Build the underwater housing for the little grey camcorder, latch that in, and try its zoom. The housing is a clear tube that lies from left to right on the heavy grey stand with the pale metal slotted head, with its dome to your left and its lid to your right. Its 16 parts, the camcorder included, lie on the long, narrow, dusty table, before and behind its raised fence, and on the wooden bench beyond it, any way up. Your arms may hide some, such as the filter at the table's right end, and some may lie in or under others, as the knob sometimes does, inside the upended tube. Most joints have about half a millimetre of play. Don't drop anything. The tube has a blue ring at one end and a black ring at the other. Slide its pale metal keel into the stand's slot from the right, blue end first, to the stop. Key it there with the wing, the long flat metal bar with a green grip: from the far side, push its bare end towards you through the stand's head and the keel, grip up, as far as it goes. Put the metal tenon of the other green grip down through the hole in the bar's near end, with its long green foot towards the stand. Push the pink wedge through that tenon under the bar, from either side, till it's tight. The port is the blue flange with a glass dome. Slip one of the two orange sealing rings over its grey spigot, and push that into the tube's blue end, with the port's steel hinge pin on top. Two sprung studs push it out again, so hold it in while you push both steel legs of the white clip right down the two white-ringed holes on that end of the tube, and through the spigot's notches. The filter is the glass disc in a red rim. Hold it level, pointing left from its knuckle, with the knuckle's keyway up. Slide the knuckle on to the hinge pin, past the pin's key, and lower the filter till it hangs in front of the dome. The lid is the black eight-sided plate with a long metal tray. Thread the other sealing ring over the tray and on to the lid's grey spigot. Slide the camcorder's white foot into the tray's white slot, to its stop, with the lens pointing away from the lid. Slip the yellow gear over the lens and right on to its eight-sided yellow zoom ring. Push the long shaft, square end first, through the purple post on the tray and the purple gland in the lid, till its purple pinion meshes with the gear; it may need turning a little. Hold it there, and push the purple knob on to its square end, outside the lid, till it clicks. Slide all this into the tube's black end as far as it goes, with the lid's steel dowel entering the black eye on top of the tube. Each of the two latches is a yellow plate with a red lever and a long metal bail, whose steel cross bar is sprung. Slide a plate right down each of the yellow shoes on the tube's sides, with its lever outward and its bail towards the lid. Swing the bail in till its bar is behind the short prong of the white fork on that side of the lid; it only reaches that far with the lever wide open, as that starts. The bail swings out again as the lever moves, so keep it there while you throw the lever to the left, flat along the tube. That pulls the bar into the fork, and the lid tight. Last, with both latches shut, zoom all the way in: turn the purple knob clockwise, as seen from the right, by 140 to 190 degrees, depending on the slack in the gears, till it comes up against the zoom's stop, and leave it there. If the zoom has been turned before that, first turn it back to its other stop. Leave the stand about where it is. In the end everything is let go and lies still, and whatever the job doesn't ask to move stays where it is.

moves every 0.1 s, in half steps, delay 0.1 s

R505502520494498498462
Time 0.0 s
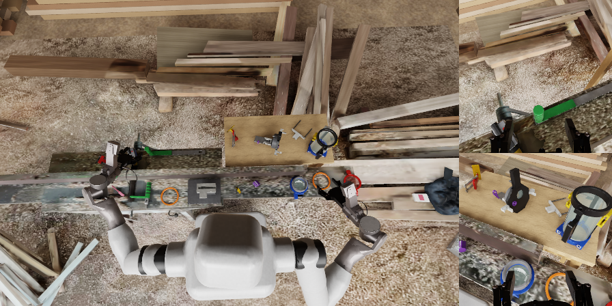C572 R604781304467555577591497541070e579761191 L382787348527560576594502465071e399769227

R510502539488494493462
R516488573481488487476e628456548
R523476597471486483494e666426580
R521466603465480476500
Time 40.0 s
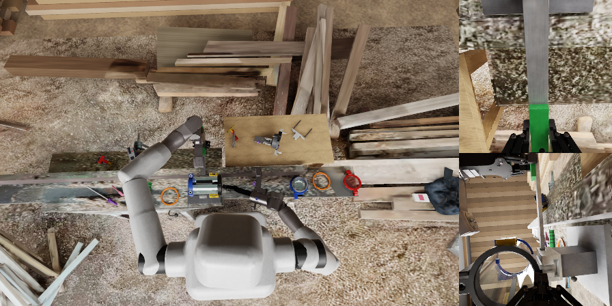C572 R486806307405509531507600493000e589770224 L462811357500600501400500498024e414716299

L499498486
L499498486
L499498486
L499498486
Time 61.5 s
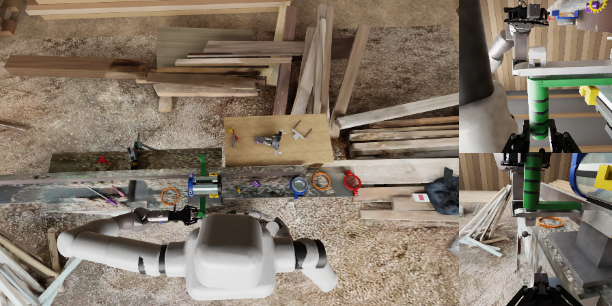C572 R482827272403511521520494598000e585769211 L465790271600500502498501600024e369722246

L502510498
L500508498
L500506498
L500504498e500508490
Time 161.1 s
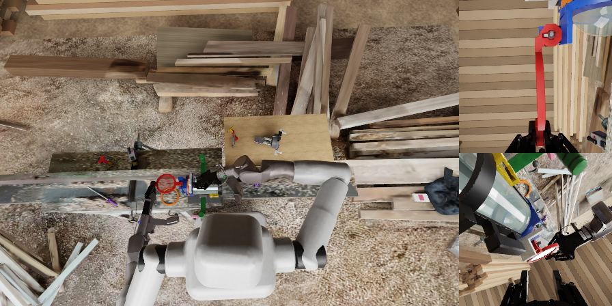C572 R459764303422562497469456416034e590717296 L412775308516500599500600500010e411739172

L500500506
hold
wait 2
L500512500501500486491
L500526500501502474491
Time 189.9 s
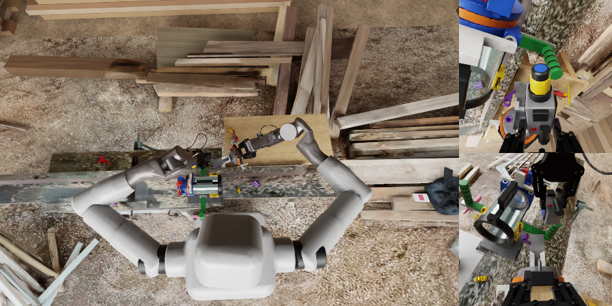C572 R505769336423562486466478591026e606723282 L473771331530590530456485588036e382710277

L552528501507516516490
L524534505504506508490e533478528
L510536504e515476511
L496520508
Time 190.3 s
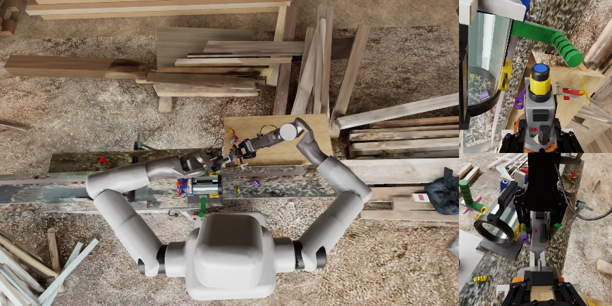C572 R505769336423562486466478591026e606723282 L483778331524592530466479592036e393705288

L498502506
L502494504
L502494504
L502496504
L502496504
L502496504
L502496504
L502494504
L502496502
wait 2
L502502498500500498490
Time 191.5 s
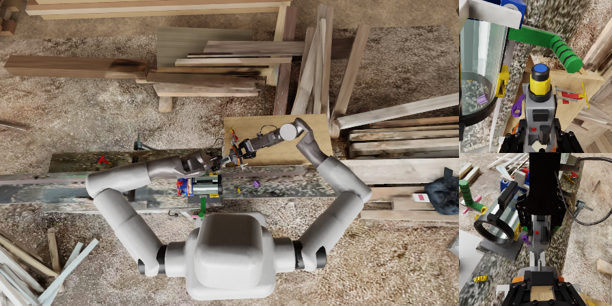C572 R505769336423562486466478591026e606723282 L482780331523592530466479591036e393703288

L504508496502498496490
L504512496
L506510494498498496490e506470502
L506504498e506464502
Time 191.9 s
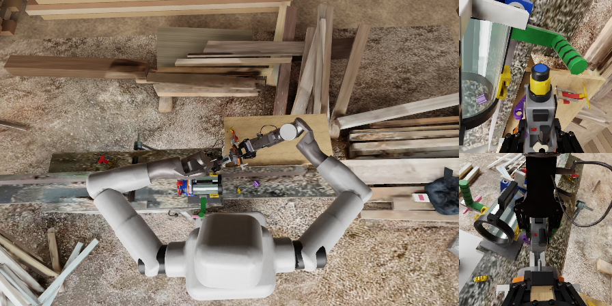C572 R505769336423562485466478591026e606723282 L484781331526592531464479591036e393704288

L496500504
hold
hold
hold
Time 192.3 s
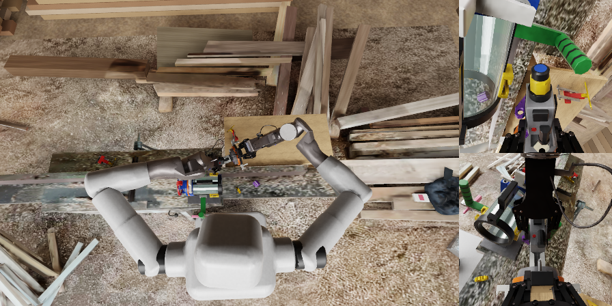C572 R505769336423562485466478591026e606723282 L484782331526591531464479591036e394700288

L504500502
L510502502
L510502500
L510502500e516468507
L512500503e520462507
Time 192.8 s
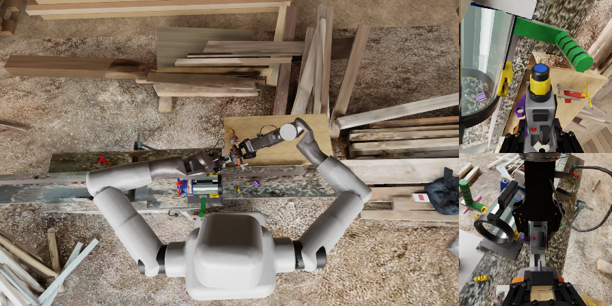C572 R505769336423562485465478591026e606723282 L486782331526591531463479591036e395700289

L508498506
L512500507
L514500505
L514500505e520476507
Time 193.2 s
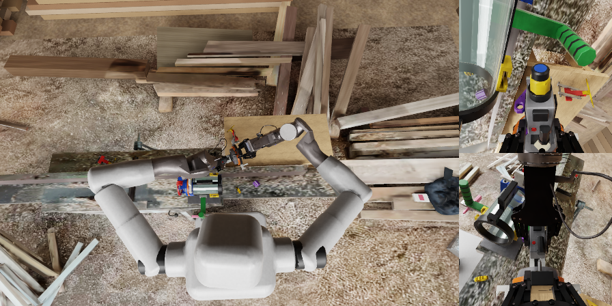C572 R505769336423562486466478591026e606723282 L488782332526592531464479591036e399695291

L516500505e522472507
L512500505
L514500505
L512500505
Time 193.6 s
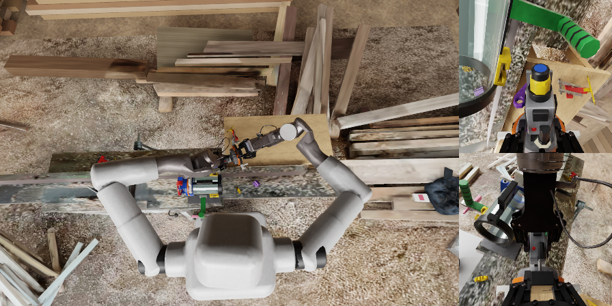C572 R505769336423562486466478591026e606723282 L491782333526591531464479591036e402692292

L510498504
L510500502e514482503
L510500502e516480503
L508500502
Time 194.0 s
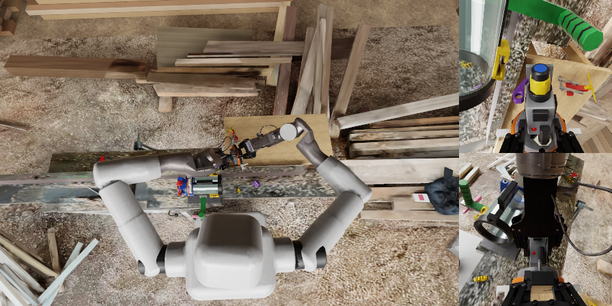C572 R505769336423562486466478591026e606723282 L493782334526591531463479591036e405691293

L506500502
L504500502
hold
hold
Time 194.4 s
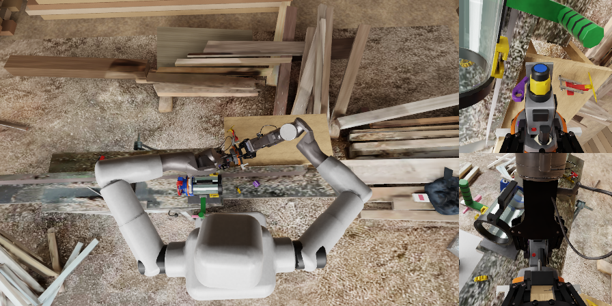C572 R505769336423562486466478591026e606723282 L494782334526592531464479591036e406690294

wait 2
L502498500500500500514
L502498500500500500510
L502500500500500500507
hold
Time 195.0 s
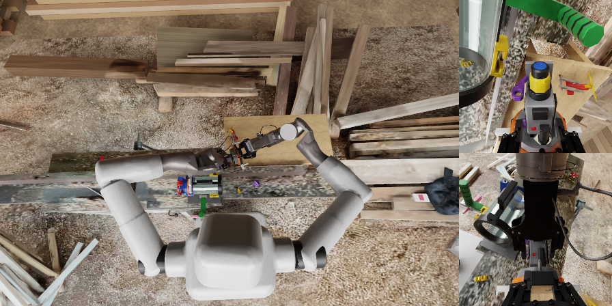C572 R505769336423562486466478591026e606723282 L494782334526591531464479591045e406689294

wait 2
L494480490
L489460483
L487450487
L486454489
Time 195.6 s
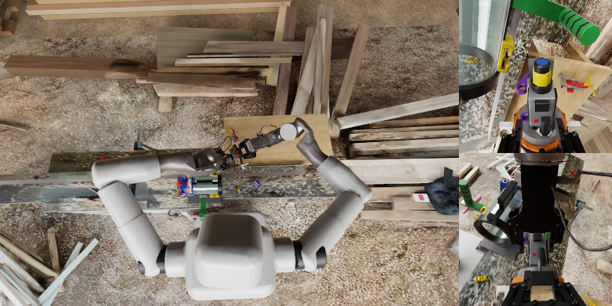C572 R505769336423562486466478591026e606723282 L493777332525592531464480591045e405687292

L492474494
L498490498e500482492
Le502486496
hold
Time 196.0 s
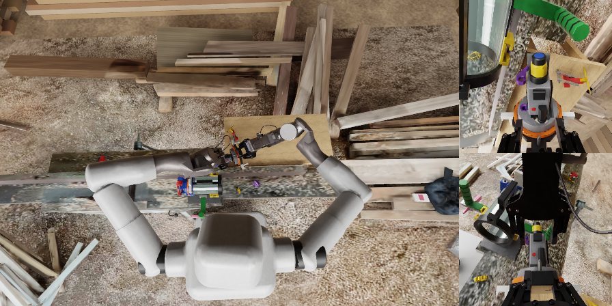C572 R505769336423562486466478591026e606723282 L492773331526591531463479591045e403684290

L498502498
L498502498
L498502498
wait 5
R515496517502506502490 L501494476490492506505
R530494534504512504490 L504486454479484511505
R549492554504520508490 L523492439481490515500
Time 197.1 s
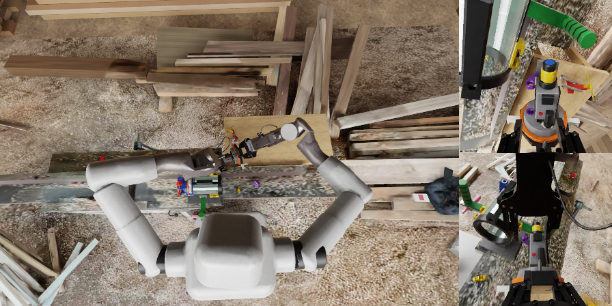C572 R507768338422561488467477592026e607723281 L491773327522594526460484590047e406682290

R561494563504524508490 L531506429485496519500e586444510
R554496553504522506490 L541544430495508518500e597464519
R538496538502516504490 L545572448507518516500
R519500517500506502490 L549602444510516508500
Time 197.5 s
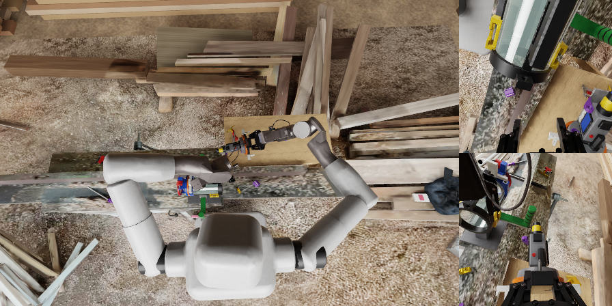C572 R516766348418557500482473594026e610722278 L499777314511597520461486591049e422676294

R510500508 L556614451514510503500
R504502502 L544626452512498503500
L538630456512488503500e572634538
L514622465514478507500e553652529
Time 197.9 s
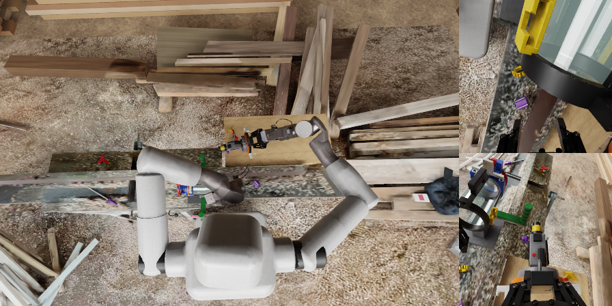C572 R518766350418557502483473595026e610722277 L509800307508595532463474589049e440687300

L502614460510470508500
L489584471506474510500
L485556485506482510500e522572495
Re504490500 L490526498504490506500e502546498
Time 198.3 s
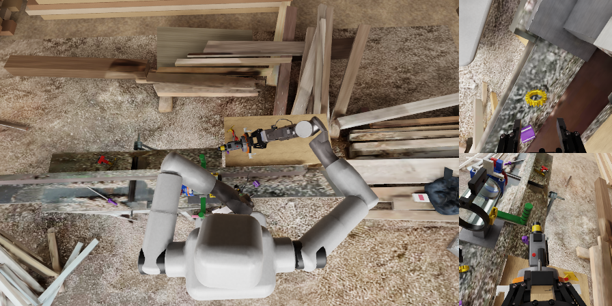C572 R518766350418557502483473595026e610722277 L508819302496591540450463579049e450709303

Re504490500 L500512490
hold
hold
hold
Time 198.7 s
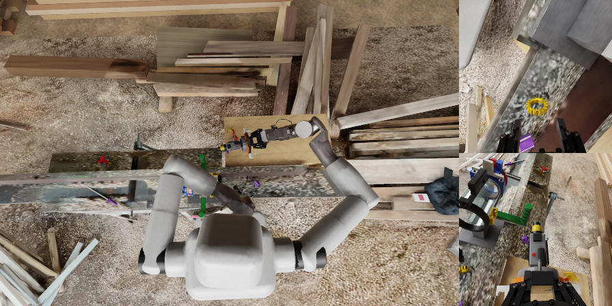C572 R518766350418557502483473595026e610721278 L507822301493591540448462577049e451714303

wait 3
L500516506500502500500
L499532512502506500500
L495544518
L495550518e480558495
L495538516e472560495
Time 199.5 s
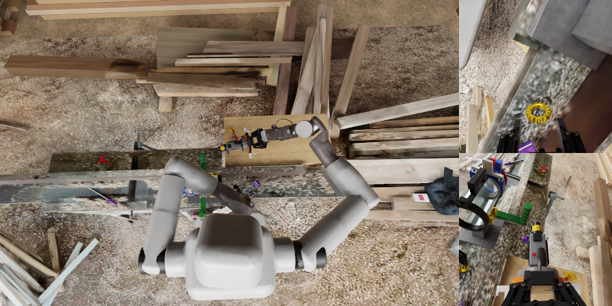C572 R518766350418557502483473595026e610721278 L508828305495591542451461578049e451718302

L494528502
L500512502498498498460
L500504502500500498460
L498500502500500500464
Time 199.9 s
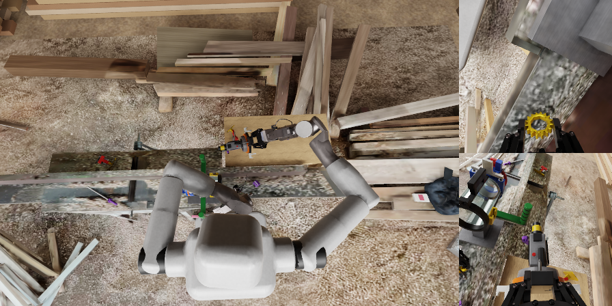C572 R518766350418557502483473595026e611721278 L508832306495591541450462578037e448725301

L498500500500500500464
L498502500500500500464
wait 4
L498476500
L498452500
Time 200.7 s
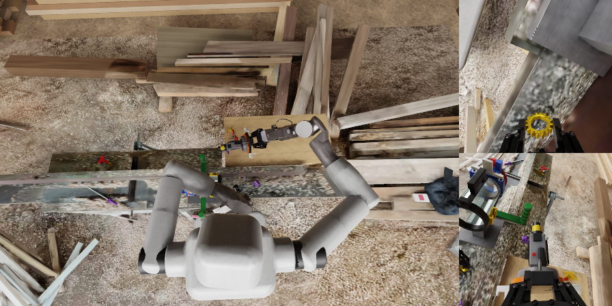C572 R518766350418557502483473595026e611721278 L507832306495591541450462578037e447724302

L502424492494504502490
L503410480490508504490
L507394484490516502490e478430509
L507390486488524503490
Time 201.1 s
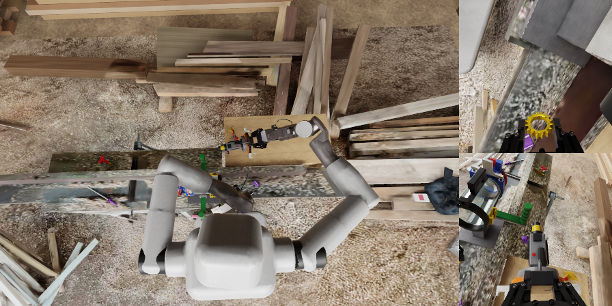C572 R518766350418557502483473595026e611721278 L506817302494593535454466582037e444714303

L503380514498526506490
L498370538508528508490
L485374559515524511490e487380481
L474382573519520513490e487382473
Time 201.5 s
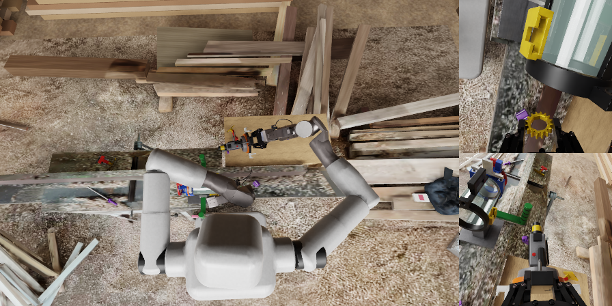C572 R518766350418557502483473595026e611721278 L506793305495594535473465590037e440697303

L452396584523514517490
L442408587523508517490
L424432584519502515490
L412450584513498513490e441462477
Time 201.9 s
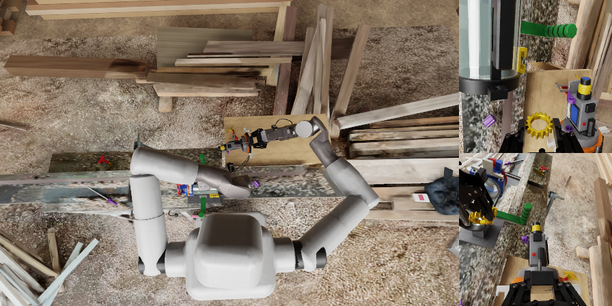C572 R518766350418557502483473595026e611721278 L495774322487586549486450585037e434680298

L409484570504496506490e433478479
L411502566500494502490
L429532553492498492490
L452548550491502484490
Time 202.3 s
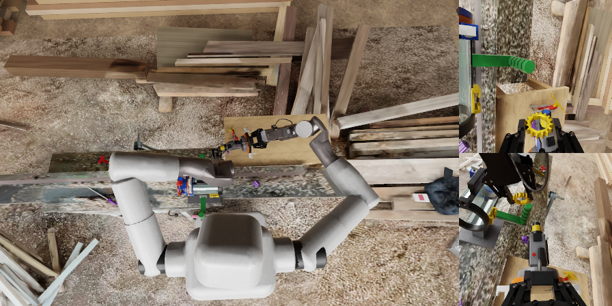C572 R518766350418557502483473595026e611721278 L479771337485585551487447584037e420678295

L482558539489506477490e444538495
L514552539489510473490e478508493
L523528529495506488490
L525508519
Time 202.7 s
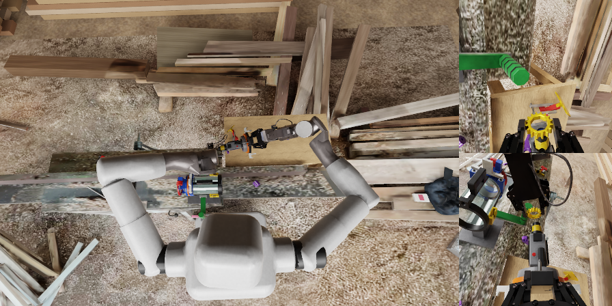C572 R518766350418557502483473595026e611721278 L477781346502589546485455588037e411684294

L526502503e532486508
L512500503e516482501
L498496504
L500498502
